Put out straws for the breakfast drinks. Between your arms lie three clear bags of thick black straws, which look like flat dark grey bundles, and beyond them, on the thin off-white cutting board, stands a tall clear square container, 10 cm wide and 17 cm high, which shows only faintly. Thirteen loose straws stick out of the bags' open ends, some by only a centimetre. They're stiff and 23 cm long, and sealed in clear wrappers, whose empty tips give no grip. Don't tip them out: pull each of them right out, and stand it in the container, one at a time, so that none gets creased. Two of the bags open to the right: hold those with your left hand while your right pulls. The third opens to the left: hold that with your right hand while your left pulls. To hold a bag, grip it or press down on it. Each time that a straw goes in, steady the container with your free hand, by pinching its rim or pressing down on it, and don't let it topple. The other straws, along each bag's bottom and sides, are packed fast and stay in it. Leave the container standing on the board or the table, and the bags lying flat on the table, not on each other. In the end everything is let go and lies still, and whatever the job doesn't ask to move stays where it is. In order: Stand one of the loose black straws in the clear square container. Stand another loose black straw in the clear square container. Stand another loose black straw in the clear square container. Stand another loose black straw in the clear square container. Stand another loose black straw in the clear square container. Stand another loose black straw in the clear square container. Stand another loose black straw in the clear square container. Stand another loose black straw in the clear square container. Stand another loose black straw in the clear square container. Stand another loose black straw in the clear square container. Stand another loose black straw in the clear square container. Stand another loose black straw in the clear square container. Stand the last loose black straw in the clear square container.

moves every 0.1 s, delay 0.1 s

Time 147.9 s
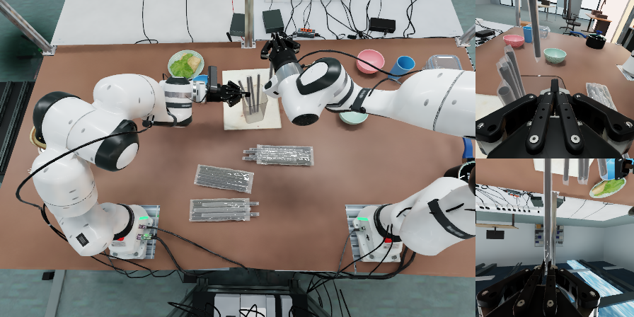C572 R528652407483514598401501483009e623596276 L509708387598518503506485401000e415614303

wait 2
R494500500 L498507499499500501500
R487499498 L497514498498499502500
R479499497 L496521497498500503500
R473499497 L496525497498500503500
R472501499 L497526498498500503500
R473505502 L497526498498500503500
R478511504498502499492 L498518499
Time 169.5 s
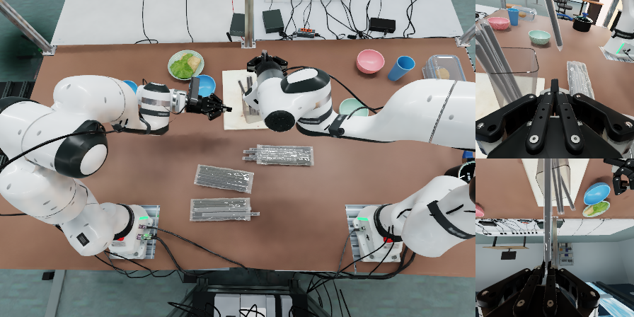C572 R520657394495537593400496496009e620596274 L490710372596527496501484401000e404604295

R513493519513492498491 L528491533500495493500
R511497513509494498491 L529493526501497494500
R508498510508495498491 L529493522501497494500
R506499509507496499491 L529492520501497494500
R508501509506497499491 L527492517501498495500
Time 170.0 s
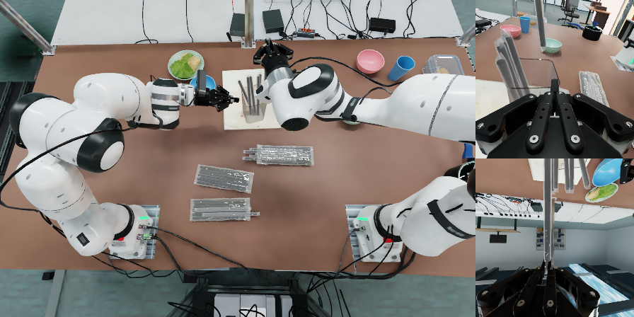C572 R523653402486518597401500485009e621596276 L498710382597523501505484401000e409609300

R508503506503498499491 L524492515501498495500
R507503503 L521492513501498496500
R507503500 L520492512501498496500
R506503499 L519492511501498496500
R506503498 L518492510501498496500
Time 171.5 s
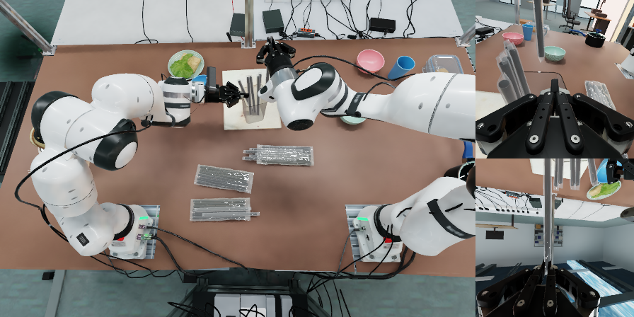C572 R525653404483514598401501483009e621596276 L508709386598519502505484401000e414614303

L503498502
hold
L499502501
L498501501
hold
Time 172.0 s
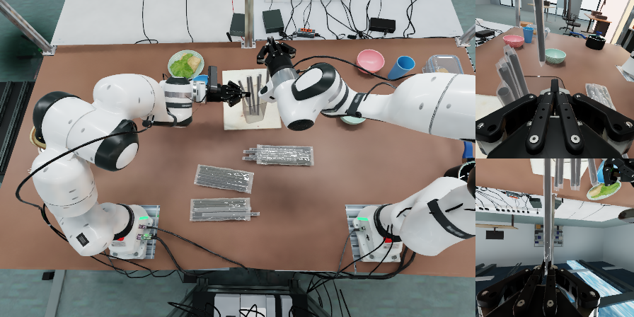C572 R525653404483514598401501483009e622596276 L510708387598518503506484401000e415614303

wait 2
R493500499 L497507499500500501500
R487500497 L497515498499500502500
R479499495 L496521496498500503500
R472499495 L495525495498500503500
R472500497 L495526495498500503500
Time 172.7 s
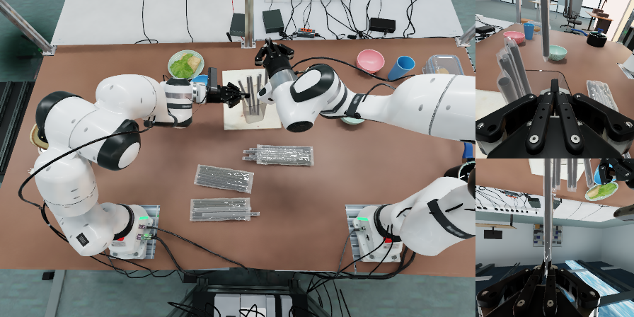C572 R522653402482514597402502481009e621596276 L509712387598520503506484402000e416615303

R472504499 L495525495498500503500
R478510502499503501492 L497517496
R483515503499504501492 L497515496
R488526505499504501492 L497515496
R491534505498504501492 L497515496
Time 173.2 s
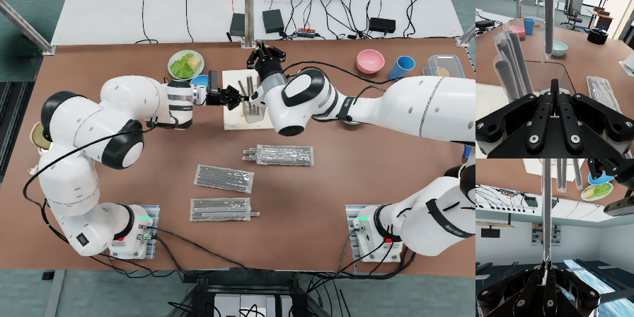C572 R516654400481513597402503480009e618597278 L508715387598521503507482402000e417616304

R492542504499503502492 L497515496
R493547503499503502492 L497515496
R493549502500502503492 L497515496
R493549501501501503492 L497515496
R494548501502501502492 L497515496
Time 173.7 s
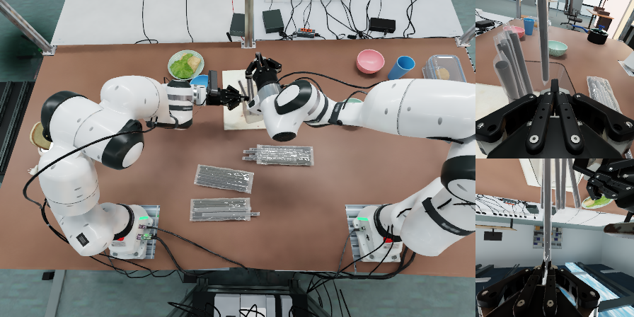C572 R516670401483516597402503482009e613600282 L508716387598521503507482402000e417616304

R495547500502501502492 L497515496
R495547500502501502492 L497515496
R495545500502501502492 L497515496
R495533500502501502492 L497515496
R495529500502501502492 L497515496
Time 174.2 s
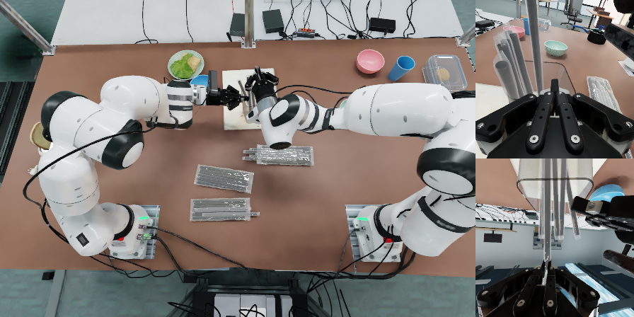C572 R516688401483516597402503482009e606605287 L508716387598521503507482402000e417616304

R494525500502501503492 L497515496
R494523500502501503492 L497515496
R494520500502501502492 L497515496
R494518500 L497515496
R494515501502500502492 L497515496
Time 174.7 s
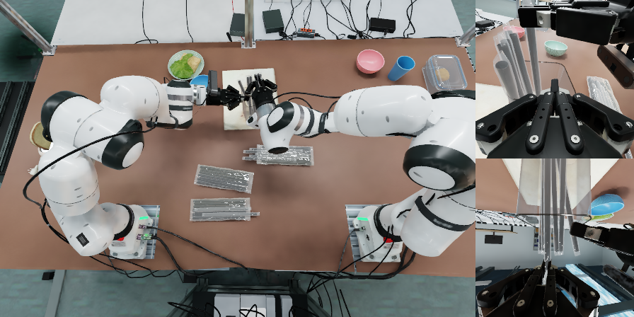C572 R516697401484516597402503483009e603608290 L508716387598521503507482402000e417616304

R494512501502500502492 L497515496
R494511502502501503492 L497515496
R494511502502501503492 L497515496
R494511502502501502492 L497515496
R493510502503500502492 L497515496
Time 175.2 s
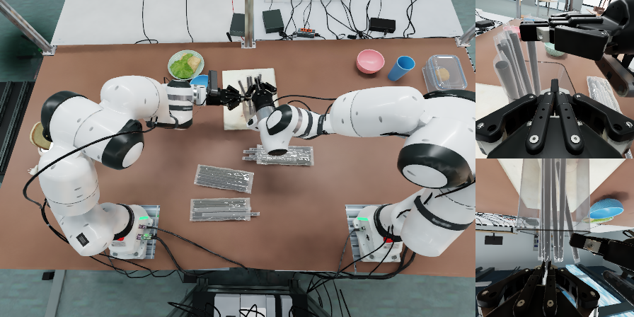C572 R516701401484517597401502483009e601609291 L508716387598521503507482402000e417616304

R493507502503500502492 L497515496
R493505502503500502492 L497515496
R493503502502501502492 L497515496
R493501502502501502492 L497515496
R493501502502501502492 L497515496
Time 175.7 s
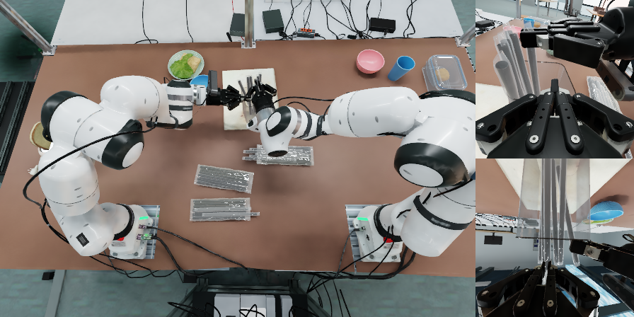C572 R516703401483516597402503483009e600610292 L508716387598521503507482402000e417616304

R493501502502501502492 L497515496
R494502502 L497515496
R496503503 L497515496
R499502503 L497515496
R501501502 L497515496
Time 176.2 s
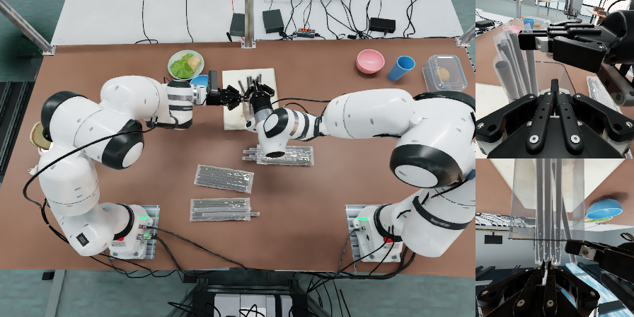C572 R514703401483514598401502483009e599611292 L508716387598521503507482402000e417616304

R502499501 L497515496
R502499500 L497515496
R501499499 L497515496
R501499499 L497515496
R501499499 L497515496
R501499499 L497515496
R501499499 L497515496
R501499499 L497515496
R501499499 L497515496
R502499498500500500518 L497515496
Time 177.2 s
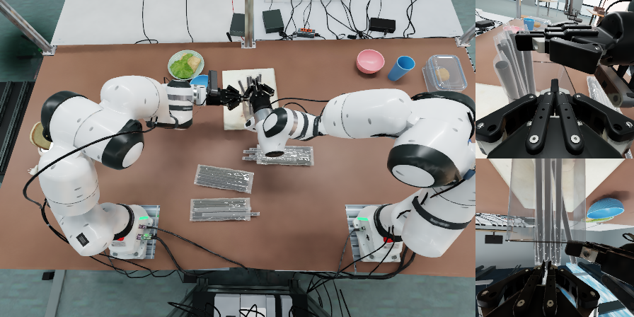C572 R514704402484514598401502483009e598612292 L508716387598521503507482402000e417616304

R502499497500500500518 L497515496
R502499496500500500518 L497515496
R502499495500500500508 L497515496
R505497484499500501500 L497515496
R507496474 L497515496
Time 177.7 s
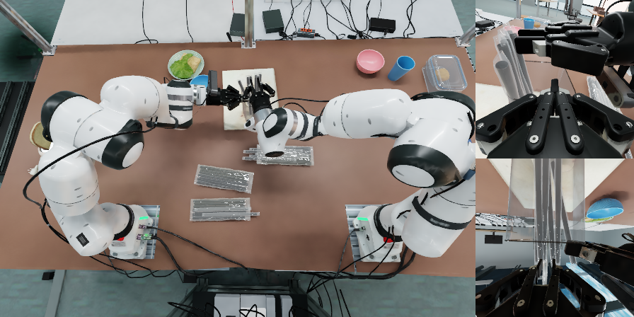C572 R514704401483514598401501483026e598612292 L508716387598521503507482402000e417616304

R511498462494503504500 L499502497500500501500
R515499453490505507500 L501490499501500499500
R516499449487506510500 L501477500503500498500
R517499448485506511500 L501464501504500496500
R518500449484507512500 L492462499504500496500
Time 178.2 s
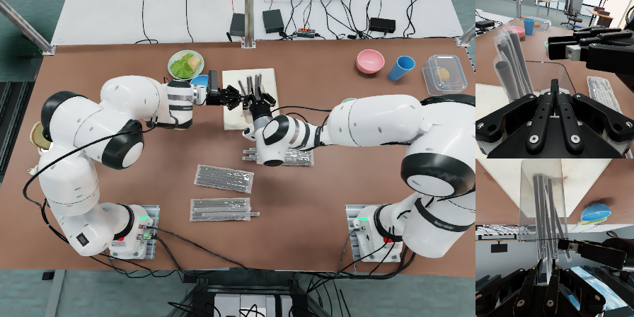C572 R514704389487523596401492489026e601608287 L508715387598521503507483402000e417616304

R519501450483507512500 L482463496503500496500
R518503450483507511500 L469471486503501497500
R518504450483508510500 L460478475502503498500
R517505450484508510500 L459484461501506499500
R516505450484508510500 L461485453501507500500
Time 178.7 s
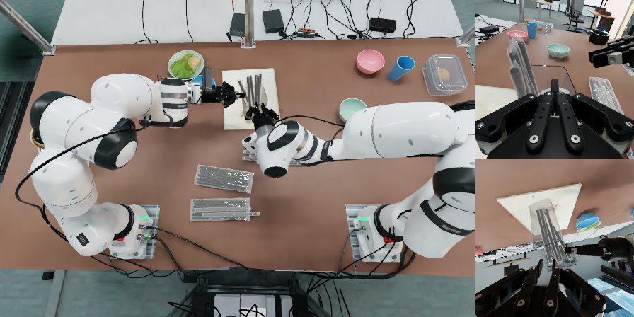C572 R518705371492543590403476503026e608601279 L502712387598520504507486401000e413613303

R515506450484508509500 L469487447501509501500
R515506451484509509500 L475487443501510501500
R514507451484509508500 L481488440501511502500
R514507451484509507500 L485490440501511502500
R514508452484509507500 L488491439502511502500
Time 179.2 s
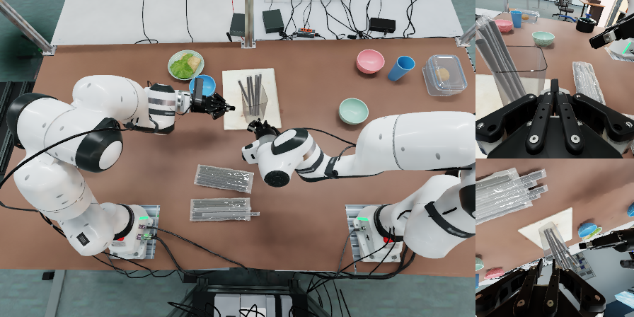C572 R520708353495561579409465521026e614598273 L492715373596526495499486401000e408608299

R513508452484509506500 L489493439502511503500
R513508453484509505500 L489494440502511504500
R512509453485509505500 L488494441502511504500
R511510454485510504500 L488494441502511504500
R511511454485510504500 L488494441502511504500
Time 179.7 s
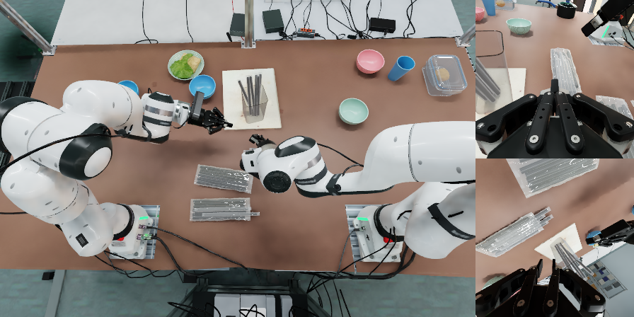C572 R521712335499577564418463543026e618596269 L489720355593532484488487402000e405604294

R510512454485510504500 L488494441502511504500
R509513455485510504500 L489494441502511504500
R509514455485511503500 L489494441502511504500
R508514455486512503500 L489495441502511503500
R507515456486512503500 L489495441502511503500
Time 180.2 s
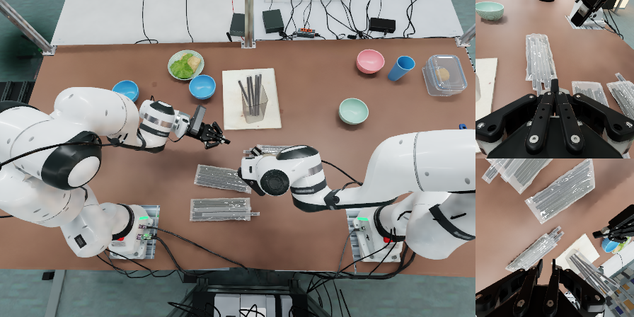C572 R522718318502588547429468563026e619595266 L486725338588540473477486404000e402601290

R506516456487513503500 L488496441502511503500
R505518456487515504500 L488496441502511504500
R504520456488516504500 L489495442502511504500
R502523457488516503500 L489495442502511504500
R500525457488516503500 L489495442502512503500
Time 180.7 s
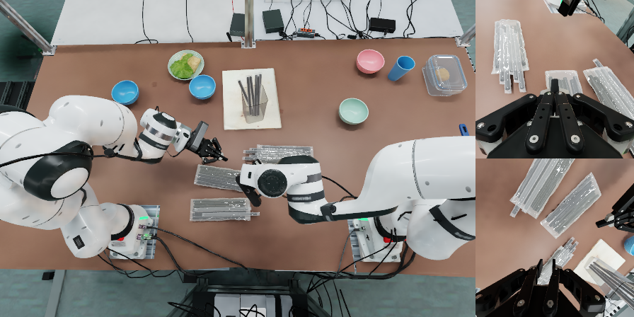C572 R522723302503595530444477580026e618595265 L483730320581546464467485407000e400599285

R498528457488517503500 L488495442502512503500
R497529458488518502500 L487496443502512504500
R496531458489518502500 L487496444502511504500
R495531459489519502500 L487496444502511504500
R493532459490519502500 L487496444502511503500
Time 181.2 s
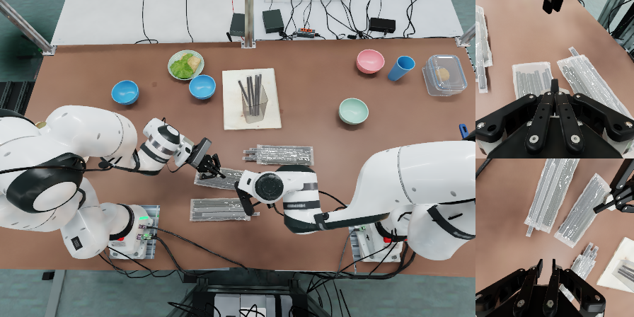C572 R520731287503599514464488593026e614597266 L480735302572553455457483411000e399598281

R493532460491520502500 L487496444502512503500
R492533461492520502500 L487497445502512504500
R492532463493520502500 L487497447502511504500
R495524472495514501500 L489493460501508502500
R497520479496510501500 L488495467500506502500
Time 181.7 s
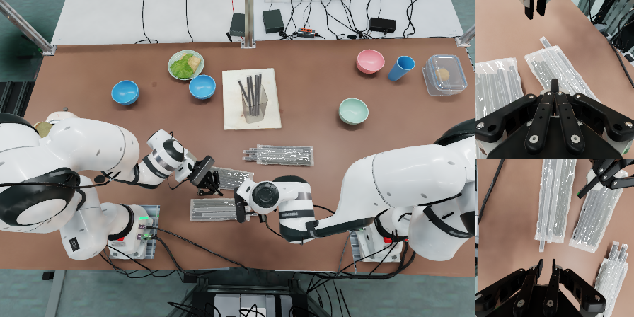C572 R516741273501600504489496599026e607599268 L477740285562558448448481417000e399597277

R498516484497508500500 L487496473500505502500
R498514487497507500500 L487498475500504503500
R499512488497505500500 L488498477499504503500
R499513490498503500500 L489498481499503503500
R500514492 L490498485499502502500
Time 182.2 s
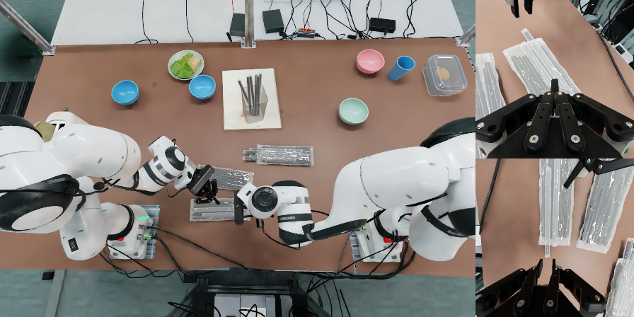C572 R515746269500600501498499600026e603601269 L473744278557561445444479420000e399597276

R501515494 L491499487498501502500
R501515495 L492499488498501503500
R501515497 L492501489498501503500
R501515498 L492502489498501503500
R501513499 L493501489498501503500
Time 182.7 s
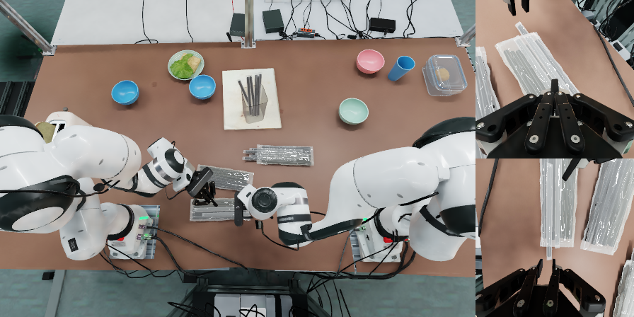C572 R515749268499600499500501600026e601603270 L471746276555562445445478420000e400597276

R501510499 L495499490498501502500
R501507500 L497497490
R500506500 L498495491
R500505500 L499494491
R500505501 L499494492
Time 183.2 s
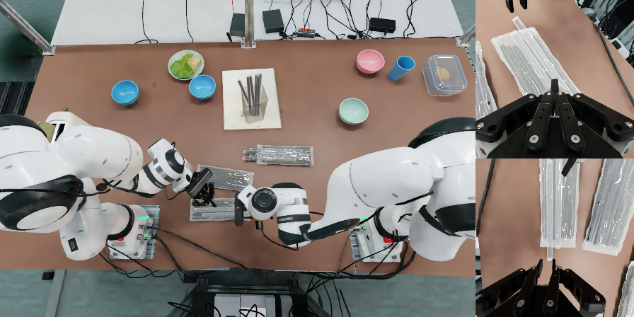C572 R515751267500600499500501600026e600603270 L470747275554563444445476420000e401597276

R500504501 L499494492
R499502501 L498494494
L498494497
L498494498
L499494499
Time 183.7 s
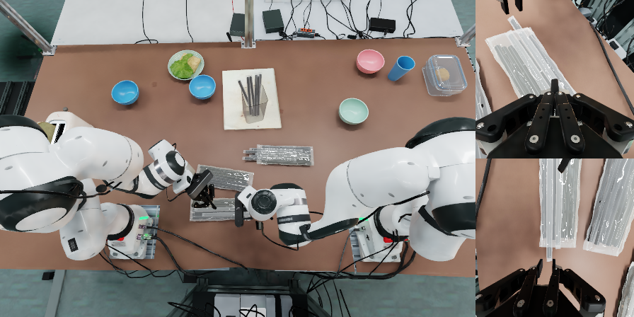C572 R515752267500600500499500600026e599604271 L469747273553563443445475421000e401597276

L499494500
L499496500
L500498501
hold
L500501502
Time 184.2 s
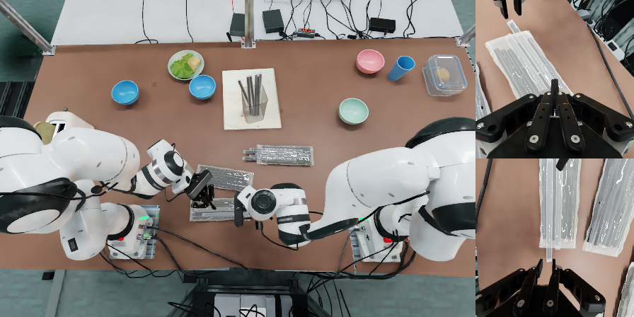C572 R515752267500600500499500600026e599604271 L469745273553562443444475421000e399596275

L499502502
L500502502
L500502502
L500502502
L500501502
L500501502
L500501502
L500501501
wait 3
R500509500 L496507499499501502500
R500517500 L491513497499501504500
R499525500 L489516496498500505500
R496530500 L488518495498500505500
R489525500499501501500 L489518495498500504500
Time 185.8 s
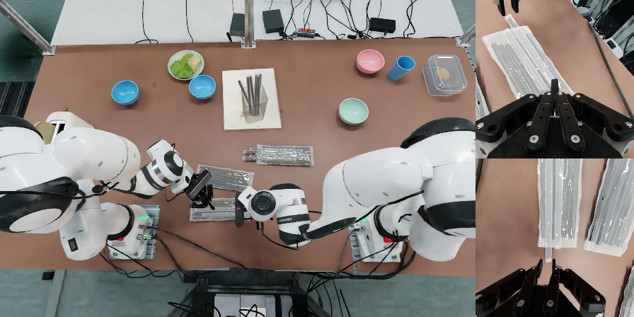C572 R516756268501600501499499600026e597605271 L467747273552563442445473421000e400597275

R484519500 L490517496498500504500
R484510500 L491515496499500504500
R488505500 L492514497499500503500
R493502500 L493512497
R496501500 L492513497499500503500
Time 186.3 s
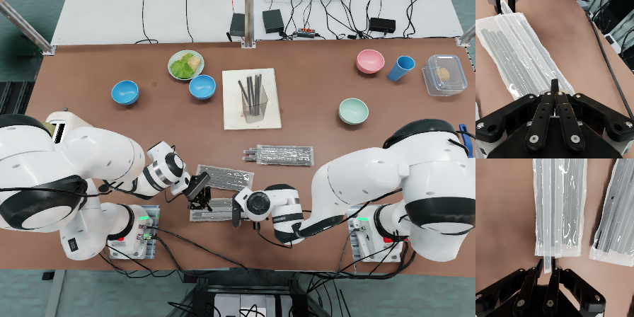C572 R513761268501600500500500600026e591609273 L464751272549565441446470421000e403598277

R497500500 L493513497499500503500
R497500500 L493513497
R498500500500500501474 L493513497
R499500500500500501474 L493513497
R500501500500500501474 L493513497
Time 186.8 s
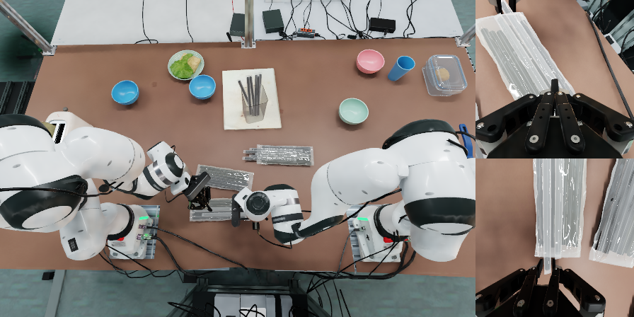C572 R512761268501600500500500600018e591610273 L464751272549565441446469421000e403598277

R501501500500500501491 L493512497
R502501500500500500491 L493512497
R502501500500500500491 L493512497
R506489499 L491512497
R509478498 L488512496
R519478498 L488512496
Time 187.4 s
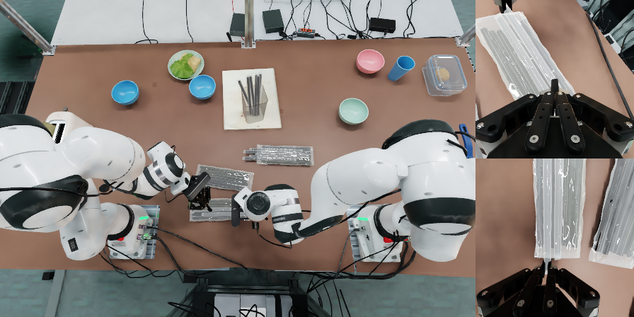C572 R512761268500600500500500600009e591609273 L464751272549565441446469421000e403598277

R531480498 L489512496
R544485498 L489512496
R552488498 L489512497
R555490501 L489512497
R556490504 L490512497
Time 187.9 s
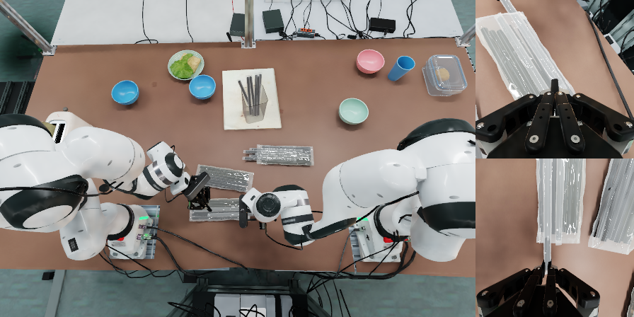C572 R521759267500600502499498600009e597605271 L464751271549564441447469421000e403598277

R556490508 L490512497
R555490510 L490512497
R555489509 L490512497
R554489507 L490512497
R553487507499496501491 L490512497
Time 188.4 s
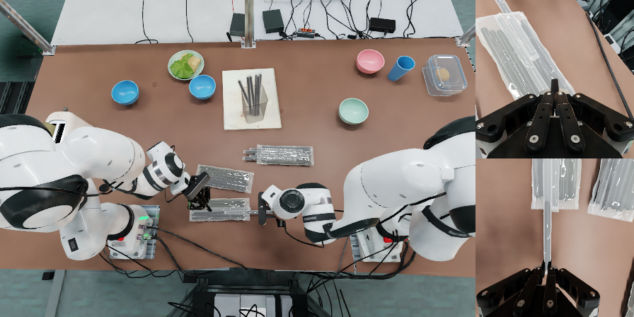C572 R539759269501600501501499600009e606600269 L464751271549564441447469421000e403598277

R552485509499494501491 L490512497
R549482517500492501491 L490512497
R547480524501491501491 L490512497
R539475525501492501491 L490512497
R532471524501494501491 L490512497
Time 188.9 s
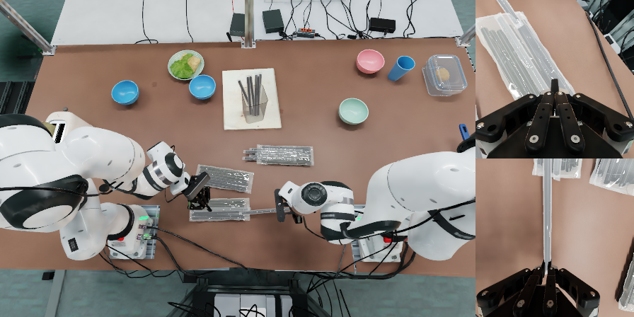C572 R555757273501600499492501600009e617596265 L464751271549564441447469421000e403598277

R523462516501496501491 L490512497
R516454508501497500491 L490512497
R507455505501496498491 L497502499501501499500
R502458504500494497491 L504492502502501496500
R493459511499490494491 L517473507504501491500
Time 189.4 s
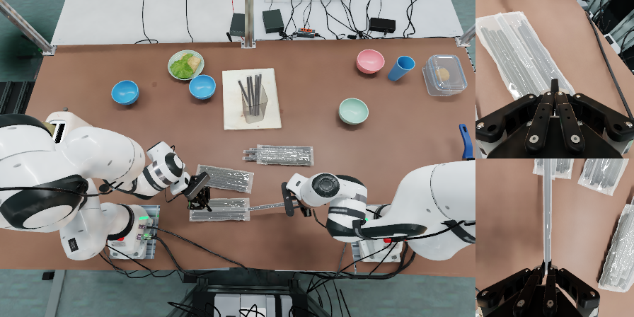C572 R560746278502600501487499599009e632593258 L464751271549564441447469421000e402598276

R485459518499487490491 L530455513506501486500
R476455531499484487491 L538444520507500482500
R471451543500481484491 L539438524508499481500
R472456545500482485491 L529447526506497484500
R474464543499483486491 L520459527504496487500
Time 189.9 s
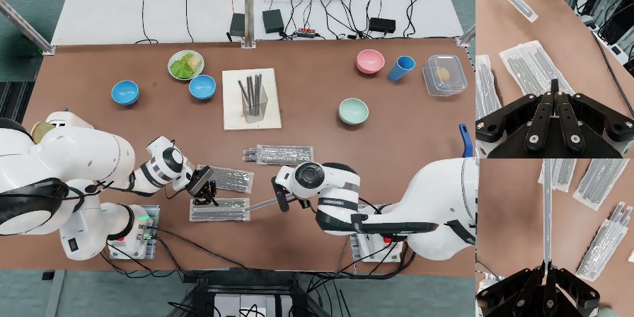C572 R554729287515599505471499596009e636592256 L474739277557561445444480419000e395595274

R477471538498484487491 L513470527502496489500
R484483526497488490491 L509479519501498492500
R484482525498488491491 L509482520500498493500
R485478527499486490491 L510483523500497493500
R483472531499484490491 L510483527500496493500
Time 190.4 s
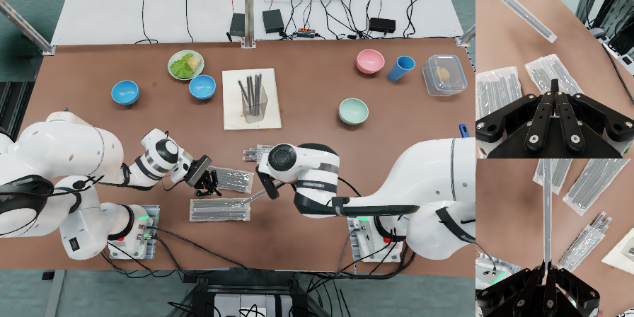C572 R546719299525596510456502590009e628593261 L477732286565557450448485416000e389594273

R486477524498488492491 L509485521500498493500
R485476526499488492491 L509486522500498494500
R486475529499486492491 L510487524500497494500
R484472532500484491491 L510487529500496494500
R487478525499488493491 L509490523500497494500
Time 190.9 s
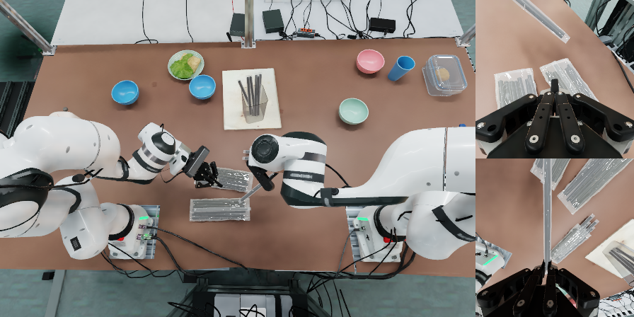C572 R541709309531594517442504582009e623594264 L478729294571554454453486413000e388594274

R486477526499487493491 L510491524500497494500
R486476529499486492491 L510492526500497495500
R485472533500484492491 L511491530500496494500
R488478525499488493491 L511492524500497495500
R488477526500487494491 L511492525500497495500
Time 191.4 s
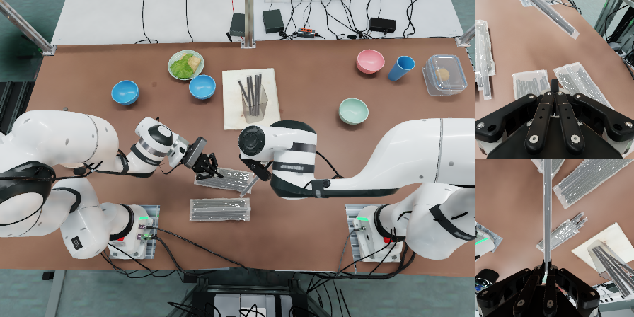C572 R536700320533591526430505572009e619595267 L479726303575551458458487410000e388594276

R488476529501486493491 L512492527500497494500
R486472533502484493491 L513490531499495494500
R490478525500488494491 L512492526500496495500
R490478527500487494491 L512492528500495495500
R490477530502486494491 L514490530499495494500
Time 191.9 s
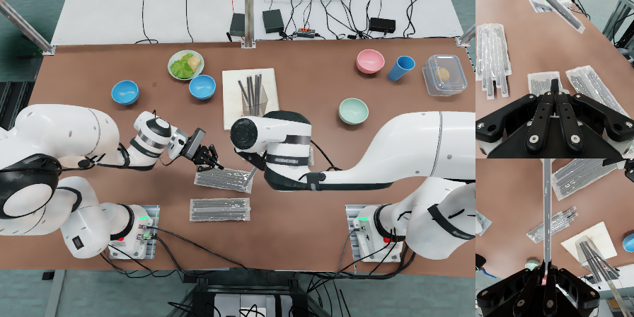C572 R531692331533587536420505560009e617596269 L480724311578548461462488408000e390595278

R489476532502485494491 L515489532499494493500
R488474534503484494491 L515487540498492493500
R487474536504484495491 L516487546498491493500
R487474538505483495491 L517486551498490492500
R487475539506483496491 L517485553498490492500
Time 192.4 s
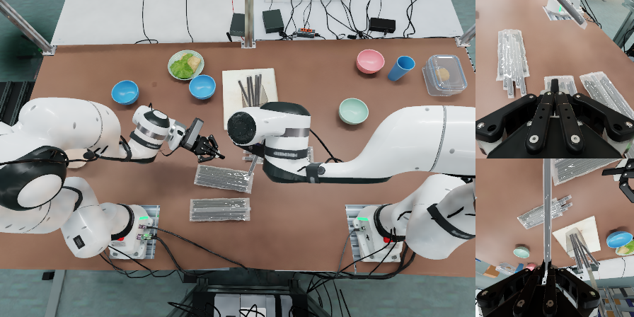C572 R527682344529582549411504546009e616596270 L481721323583544467469488406000e392596281

R489475540507483496491 L517486553498489492500
R490475540508483496491 L517486553498489492500
R492475541509483496491 L518486553498490492500
R494474540510484497491 L517485553498490492500
R496474540511484497491 L517485553498490492500
